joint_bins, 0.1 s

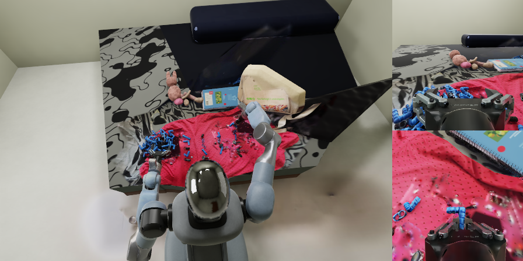R joints 30 66 -118 30 96 -26 -45, 715 -321 48, 26 23 -94, 63 -77 -1, 12. L joints 73 -69 -29 -115 -21 23 -1, 545 233 147, 95 -15 -26, -16 -99 1, 103. Camera -170 37 1365, 55 -3 -84, -9 -100 -2

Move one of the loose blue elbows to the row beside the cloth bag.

123 131 128 119 128 129 124 0 128 128 128 128 128 128 128 255
